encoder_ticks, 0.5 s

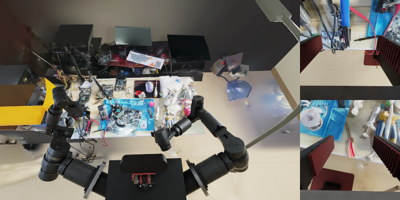R joints -24 88 25 -121 32 126 100, 299 -93 94, 57 3 -82, 19 -98 9, 66. L joints 44 62 -93 -113 -65 142 -62, 370 470 168, 0 1 -100, 2 -100 -1, 86. Camera -108 -28 1204, 52 0 -86, -2 -100 -1
1780,3054,2329,672,2418,3485,3183,66,2554,2750,994,766,1305,3669,1347,86

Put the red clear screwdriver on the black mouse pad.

1774,3045,2278,680,2402,3439,3200,32,2554,2750,994,766,1305,3669,1347,86
